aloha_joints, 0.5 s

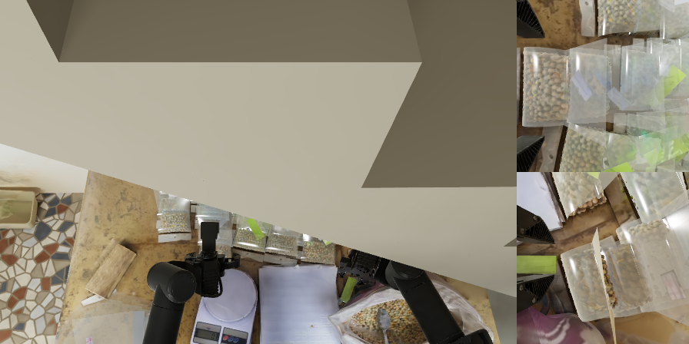R joints -29 -44 34 -86 -134 43 -83, 427 -279 34, 4 -1 -100, -41 -91 0, 40. L joints -15 6 -11 -102 58 75 55, 489 127 27, 50 0 -87, 1 -100 1, 108. Camera 52 20 1359, 48 -1 -88, 1 -100 2
[-0.258, 0.108, -0.198, -1.776, 1.007, 1.314, 0.954, 1.00, -0.515, -0.761, 0.599, -1.508, -2.333, 0.754, -1.451, 0.37]

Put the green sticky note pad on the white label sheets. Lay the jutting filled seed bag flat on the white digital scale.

[-0.311, 0.197, -0.323, -1.659, 1.045, 1.162, 0.913, 0.97, -0.559, -0.788, 0.713, -1.476, -2.324, 0.717, -1.363, 0.32]
